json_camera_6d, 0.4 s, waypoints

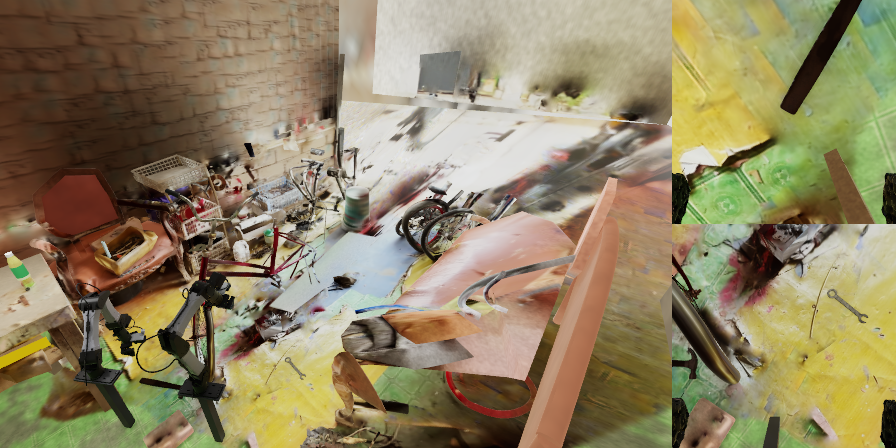R -573 412 1655, 6 50 86, 99 10 -13, 94. L -1234 763 1986, 13 81 57, 30 51 -80, 94. Camera 2013, 0 -85 -53
{"right": {"position": [-0.573, 0.412, 1.655], "rotation": [0.150, -0.859, 0.490, 0.987, 0.099, -0.128], "gripper": 0.094}, "left": {"position": [-1.234, 0.763, 1.986], "rotation": [0.944, -0.279, 0.177, 0.302, 0.513, -0.803], "gripper": 0.094}}

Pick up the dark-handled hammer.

{"right": {"position": [-0.573, 0.412, 1.655], "rotation": [0.150, -0.859, 0.490, 0.987, 0.099, -0.128], "gripper": 0.094}, "left": {"position": [-1.233, 0.828, 2.017], "rotation": [0.985, -0.158, 0.065, 0.141, 0.534, -0.834], "gripper": 0.094}}
